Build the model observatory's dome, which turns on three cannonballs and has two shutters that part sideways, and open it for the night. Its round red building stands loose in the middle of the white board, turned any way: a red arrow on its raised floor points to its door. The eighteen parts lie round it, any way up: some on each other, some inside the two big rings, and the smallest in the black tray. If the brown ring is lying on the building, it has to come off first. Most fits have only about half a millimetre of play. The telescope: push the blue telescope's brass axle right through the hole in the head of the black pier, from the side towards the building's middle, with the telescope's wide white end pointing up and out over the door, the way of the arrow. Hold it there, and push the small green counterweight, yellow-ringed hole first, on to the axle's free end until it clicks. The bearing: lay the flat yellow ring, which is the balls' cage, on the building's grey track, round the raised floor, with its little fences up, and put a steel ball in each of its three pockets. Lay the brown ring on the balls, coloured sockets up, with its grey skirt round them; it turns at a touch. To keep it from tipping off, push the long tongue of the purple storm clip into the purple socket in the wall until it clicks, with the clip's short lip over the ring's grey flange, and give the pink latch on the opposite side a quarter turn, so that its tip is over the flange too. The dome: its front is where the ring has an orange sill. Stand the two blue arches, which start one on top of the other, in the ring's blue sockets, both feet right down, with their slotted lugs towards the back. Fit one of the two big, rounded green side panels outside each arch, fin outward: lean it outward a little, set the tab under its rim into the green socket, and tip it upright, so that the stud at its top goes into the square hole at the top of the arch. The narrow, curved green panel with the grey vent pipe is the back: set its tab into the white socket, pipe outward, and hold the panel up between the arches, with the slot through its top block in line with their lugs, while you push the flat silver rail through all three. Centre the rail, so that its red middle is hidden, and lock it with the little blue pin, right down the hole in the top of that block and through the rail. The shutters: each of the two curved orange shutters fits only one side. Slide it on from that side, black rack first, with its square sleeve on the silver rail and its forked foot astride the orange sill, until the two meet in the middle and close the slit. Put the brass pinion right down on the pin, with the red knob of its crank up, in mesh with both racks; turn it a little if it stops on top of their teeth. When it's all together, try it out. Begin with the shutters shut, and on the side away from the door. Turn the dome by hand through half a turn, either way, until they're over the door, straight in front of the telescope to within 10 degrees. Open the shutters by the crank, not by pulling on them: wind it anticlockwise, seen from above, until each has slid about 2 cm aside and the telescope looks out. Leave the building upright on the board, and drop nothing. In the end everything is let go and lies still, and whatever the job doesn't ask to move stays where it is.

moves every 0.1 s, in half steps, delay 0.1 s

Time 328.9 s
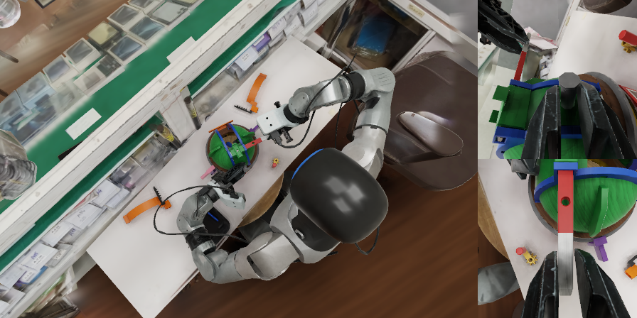C576 R516694312454586478455499589012e577653331 L503702295574513566517591462011e482694228

hold
hold
hold
hold
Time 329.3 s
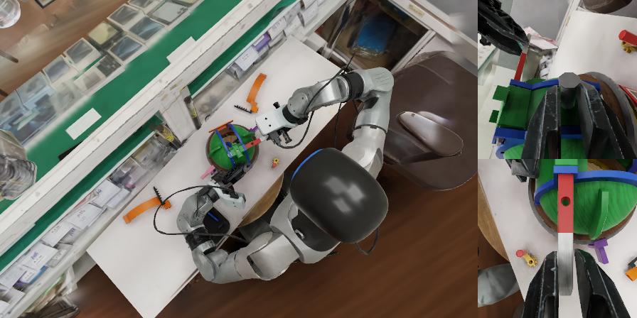C576 R516694312454586478455499589012e576654331 L503702295574513566517591462011e482694228

R502500500500500500507
hold
R491500496
R482500493
R478500490
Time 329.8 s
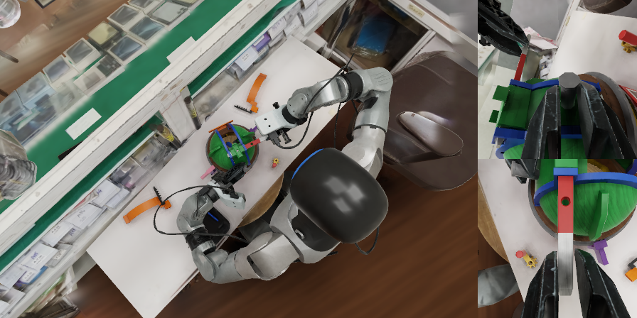C576 R515694312454586478455499589012e575654331 L503702295574513566517591462011e482694228

R480500490
R486502492
R489502494e488488502
R491500494e490484502
